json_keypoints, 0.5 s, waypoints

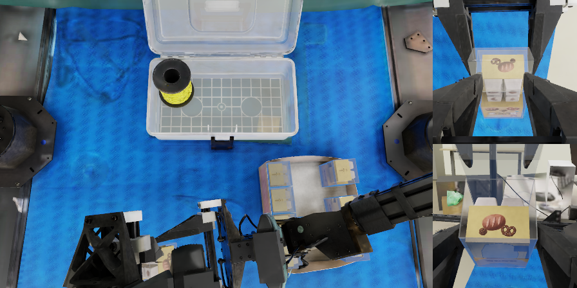R -216 83 222, -14 98 16, 99 14 2, 50. L -217 82 292, 4 -30 -95, -99 -12 0, 27. Camera -138 10 678, 20 0 -98, 1 -100 0
{"right": {"points": [-198.4, -34.4, 202.9, -250.6, 77.8, 221.1, -180.8, 87.9, 222.3]}, "left": {"points": [-221.5, 117.5, 406.9, -240.4, 79.0, 292.3, -193.2, 84.6, 292.5]}}

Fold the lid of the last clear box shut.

{"right": {"points": [-198.4, -34.4, 203.0, -245.2, 78.6, 221.3, -186.1, 87.1, 222.3]}, "left": {"points": [-212.6, 47.6, 374.4, -238.0, 66.2, 256.3, -192.2, 72.1, 256.4]}}
